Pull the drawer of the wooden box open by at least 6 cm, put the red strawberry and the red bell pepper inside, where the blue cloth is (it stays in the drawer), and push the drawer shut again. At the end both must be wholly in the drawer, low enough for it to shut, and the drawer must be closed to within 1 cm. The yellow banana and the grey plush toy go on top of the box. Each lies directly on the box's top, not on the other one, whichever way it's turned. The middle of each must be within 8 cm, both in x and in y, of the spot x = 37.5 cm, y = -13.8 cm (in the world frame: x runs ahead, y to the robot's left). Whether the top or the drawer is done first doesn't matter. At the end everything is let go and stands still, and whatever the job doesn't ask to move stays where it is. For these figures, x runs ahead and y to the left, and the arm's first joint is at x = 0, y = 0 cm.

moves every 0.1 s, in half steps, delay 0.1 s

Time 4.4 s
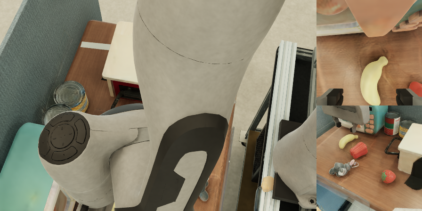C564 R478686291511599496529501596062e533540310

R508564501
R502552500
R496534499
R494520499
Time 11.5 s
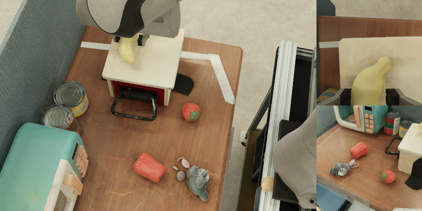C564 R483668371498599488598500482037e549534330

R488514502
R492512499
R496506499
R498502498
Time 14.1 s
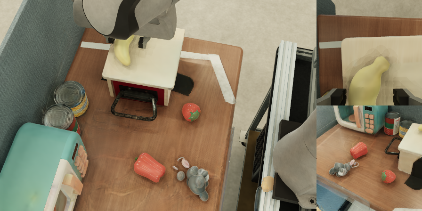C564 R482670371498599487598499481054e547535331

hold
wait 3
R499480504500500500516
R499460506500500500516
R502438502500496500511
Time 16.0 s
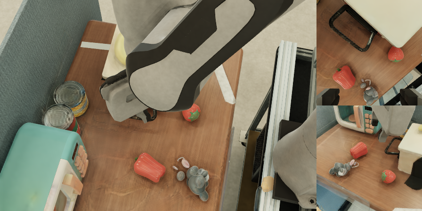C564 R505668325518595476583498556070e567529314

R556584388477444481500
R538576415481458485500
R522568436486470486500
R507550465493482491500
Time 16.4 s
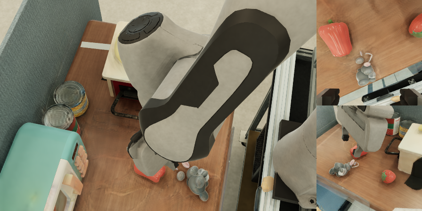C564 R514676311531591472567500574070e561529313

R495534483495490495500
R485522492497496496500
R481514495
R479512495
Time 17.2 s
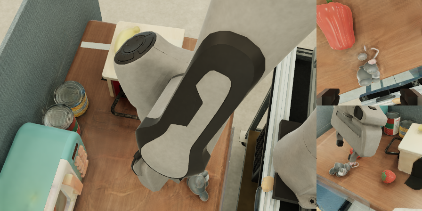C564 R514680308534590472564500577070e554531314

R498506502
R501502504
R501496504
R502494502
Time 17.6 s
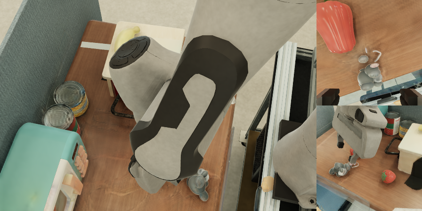C564 R514681308535589472564499577070e550532315

R502494502
R502494500
R502494502
R502494502
R502494502
R502494502
R502494502
R502494502
R504494501
R506496501
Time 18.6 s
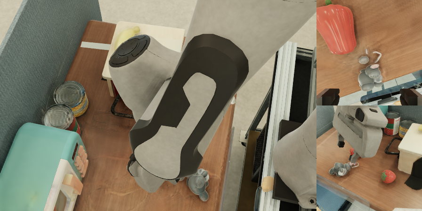C564 R513681309534590472564500577070e551532315

R508498501
R508498499
R504500499
hold
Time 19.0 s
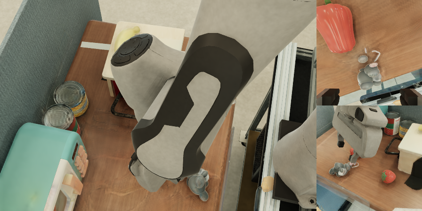C564 R514680309534590472564500577070e552531314

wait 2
R505516493
R512530488500504500500
R519552481
R525572476
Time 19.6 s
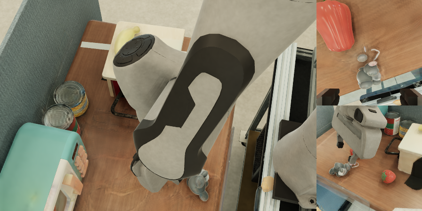C564 R515681308533590471565500576070e550532314

R525580476
R523580476
R517574479
R511566482
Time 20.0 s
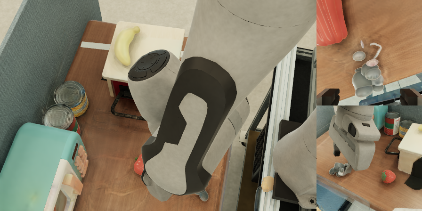C564 R519689305533590472565500576070e543535314

R502550486
R494538489
R487528492
R485524492
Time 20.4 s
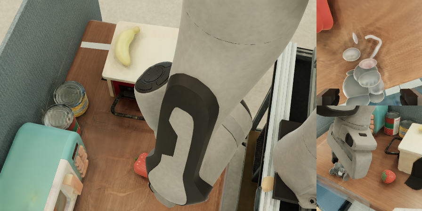C564 R521692304534590472565499576070e538537315

R485522492
R487522494
R491522493
R499520494
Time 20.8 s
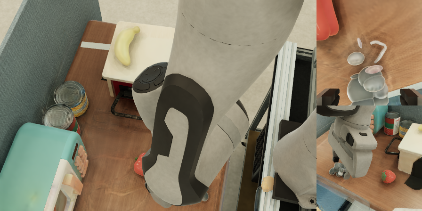C564 R519693304532590472565500576070e536538315

R503516495
R506510497
R504502499
hold
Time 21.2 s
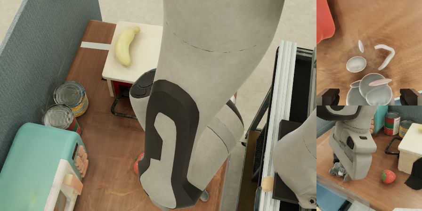C564 R520696303534589471566499576070e532540316

R500492500
R498492500
R498492500
R498492502
R500492502
R500492502
R500492502
R500492502
R502494502
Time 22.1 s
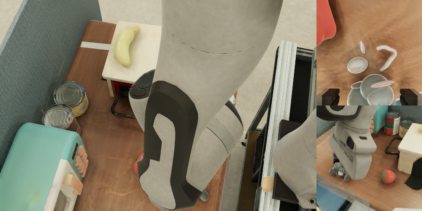C564 R519696303533590471565500576070e532540316

R506496501
R508498501
R510498500
R508498499
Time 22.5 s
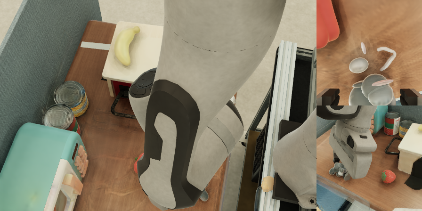C564 R519695304533590472565500576070e533540315

R504498499
hold
hold
hold
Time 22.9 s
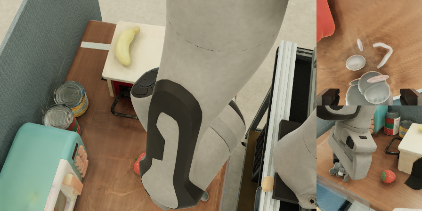C564 R520695304534590471565500576070e533540315

R498500500500502500495
R498502500500502500495
R500502500500502500493
R500502500500502500493
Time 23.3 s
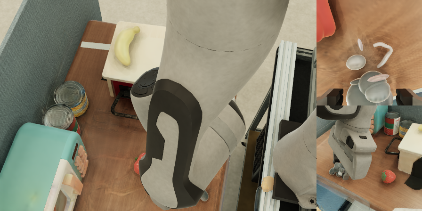C564 R520695304533590471566500575062e533540315

R500502500500500500493
R500502500500500500493
R500502500500500500493
R500502500500500500493
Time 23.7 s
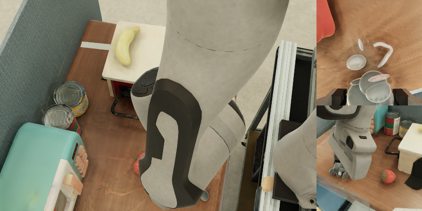C564 R520695304533590471566500575042e533540315

R500502500500500500493
R500502500500500500495
R500502500500500500493
R500502500500500500493
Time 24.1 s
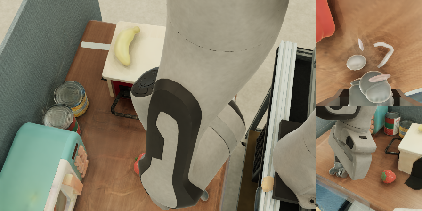C564 R520695304533590471566500575038e533540315

R500502500500500500495
R500502500500500500495
R500502500500500500506
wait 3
R493484507
R486466512
R484438527503510495500
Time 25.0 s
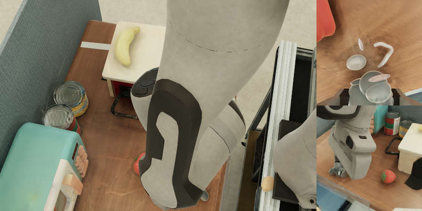C564 R520695304533590471566500575038e536538315

R484414543507520491500
R482382569512536488500
R484358592516548487500
R481352614517558491500
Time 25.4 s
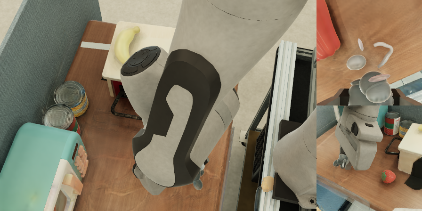C564 R516683310535588468577493564038e548533316

R479352629518564497500
R473370642517568503500
R466388649515570506500
R455418657509572509500
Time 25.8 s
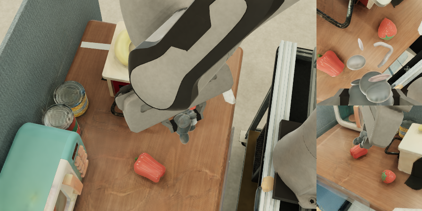C564 R510664329521591464594492532038e569528316

R448444664503572510500
R450484663495568509500
R449516656487568508500
R460552620486550504500
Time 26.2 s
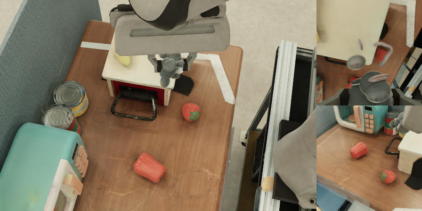C564 R503656352497592460600501495038e572529318

R471580589490532500500
R482586553493514495500
R486576530497506492500
R489550520
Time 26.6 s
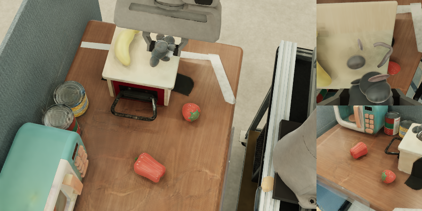C564 R501665361491590457598501481038e562530325

R488526516
R488512512
R487504510
R489504510
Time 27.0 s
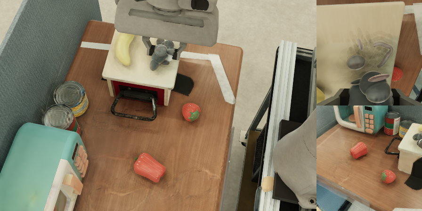C564 R501668362492590457598499480038e557532328

R495508507
R499508504
R503508504
R502504502
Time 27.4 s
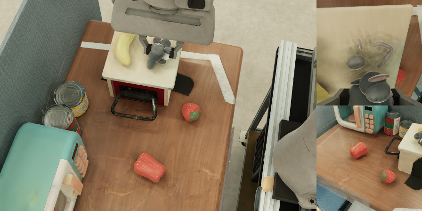C564 R500669362492590457598499481038e556532329

hold
hold
hold
hold
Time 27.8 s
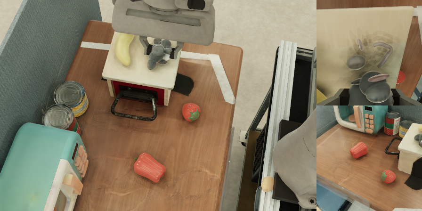C564 R500669363492590457598499481038e555532329

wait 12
R502498500498500502527
R502498500498500500527
R504500499498500500518
R504500497
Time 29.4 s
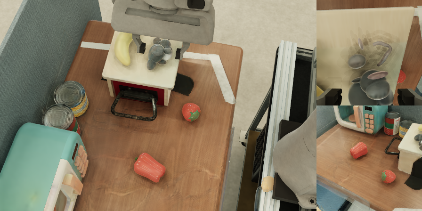C564 R499669363492590457598500481065e555532329

R504500497
R504500497
hold
hold
hold
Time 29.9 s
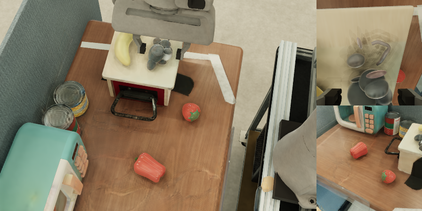C564 R500669363492590456598499481065e556532329

hold
R503482508
R505464517
R506444527
R508430537
R506440525506492499500
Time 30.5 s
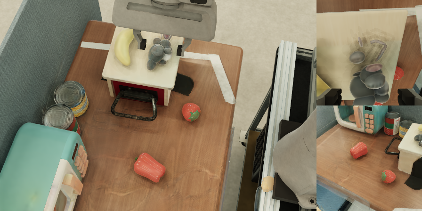C564 R500664364490589455598501481065e559531327

R503458508510488497500
R497486466520470497500
R493508428526456498500
R487530387536436498500
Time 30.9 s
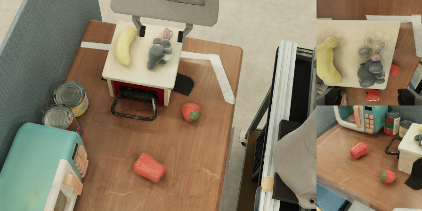C564 R499658363492590458599504490065e564530324

R482544359542420500500
R482552347544410499500
R482554345542406498500
R479556349538404494500
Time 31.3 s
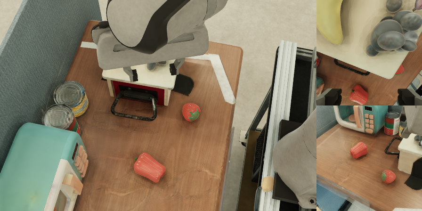C564 R496665340507596475595502533065e563529318

R476560354535404491500
R469564367528410488500
R464570374524414486500
R465568402516432485500
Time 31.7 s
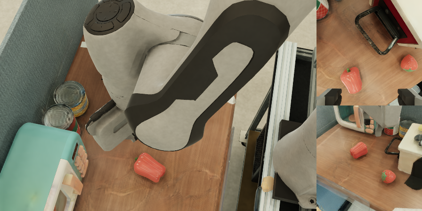C564 R495670319519598496568489572065e558530314

R462562427510450488500
R465550459505470493500
R471538480503486495500
R474526492504494497500
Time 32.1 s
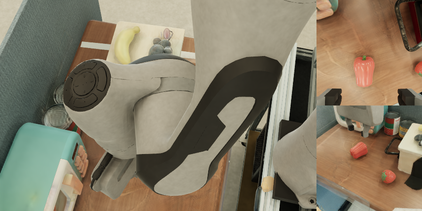C564 R493676311524597503552484584065e551532313

R477520495504496499500
R479516495504496501500
R481516495
R483516495
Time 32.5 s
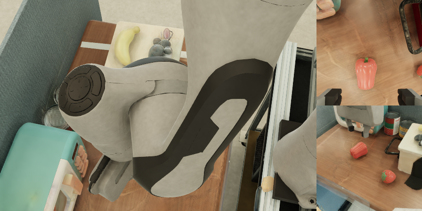C564 R492676311524597505551483585065e548533313

R487514494
R493512495
R497506496
hold
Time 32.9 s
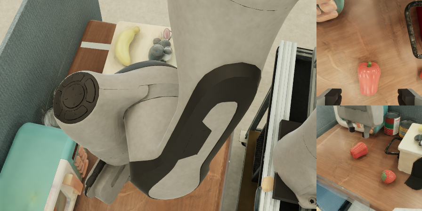C564 R490679310524597505550483585065e545534314

R502494500
R502492502
R502492502
R502492502
R502492502
R502492502
R502492502
R502494502
R502494502
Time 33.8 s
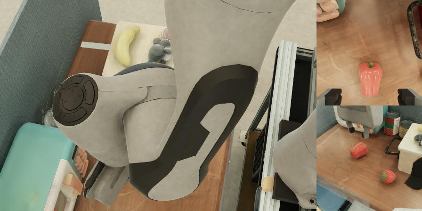C564 R490679310524597505551483585065e544534314

R504496501
R506498501
R508500501
R508500501
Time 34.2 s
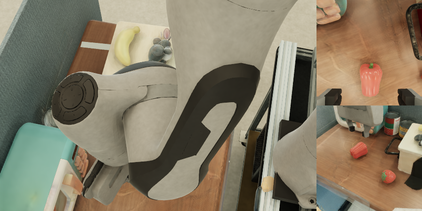C564 R489678310523597505551483585065e545534314

R506500501
R504500501
hold
hold
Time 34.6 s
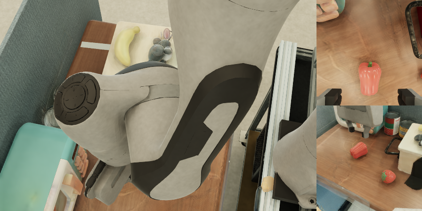C564 R490678310524597506551483585065e545534314

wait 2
R504516501
R509532503500502498500
R513556504
R513576504
R511586504
R509588503
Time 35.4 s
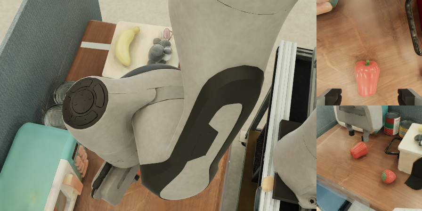C564 R493683311523597507551482584065e542535315

R504580501
R502570500
R496552499
R490538498
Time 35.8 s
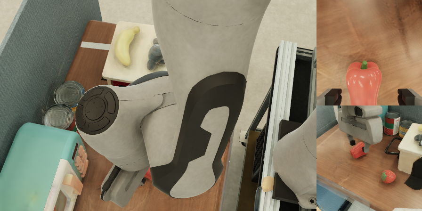C564 R496691311524597505551482584065e535539316

R485528496
R484524498
R484524498
R484524498
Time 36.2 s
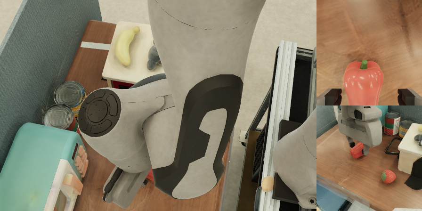C564 R496691311524597505551483584065e533540316

R486524498
R491520497
R496516499
R498508500
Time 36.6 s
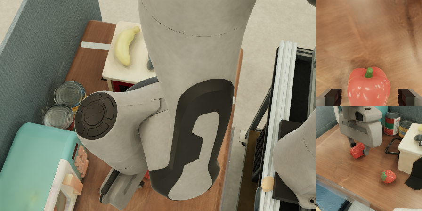C564 R494694311524597505551483584065e531541316

hold
R500494502
R502492500
R502492500
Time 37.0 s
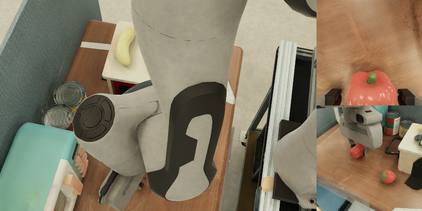C564 R494695311525597505551483584065e529542316

R502492500
R502492500
R502492500
R502492500
R502492500
R502492502
R504492501
R506494501
R508496501
R508498501
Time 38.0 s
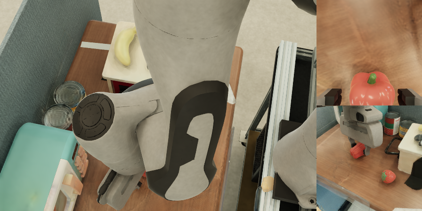C564 R493694311524597505551483584065e530542316

R506500499
hold
hold
hold
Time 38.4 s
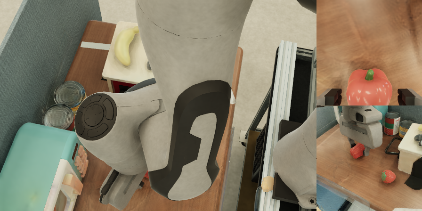C564 R494694311524597505551483584065e530542316

hold
R500500500500502500495
R500500500500502500495
R500500500500502500493
R500500500500502500493
R500500500500500500495
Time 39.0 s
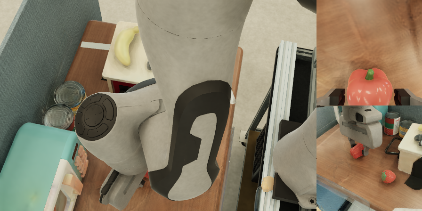C564 R494694311524597505551483584048e530542316

R500500500500500500493
R500500500500500500495
R500500500500500500495
R500500500500500500493
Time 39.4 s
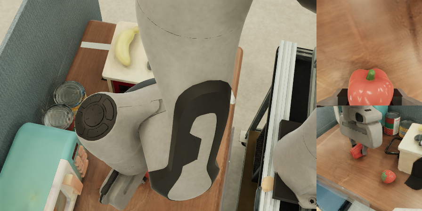C564 R494694311524597505551483584042e530542316

R500500500500500500495
R500500500500500500495
R500500500500500500506
R496482499
R490464498
R503452495
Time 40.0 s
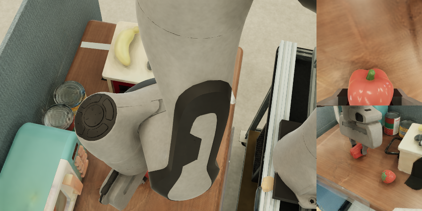C564 R494693311524597506551482584042e532541316

R515444494502498500500
R557462489504492497500
R593480486505488495500
R591508486505488495500
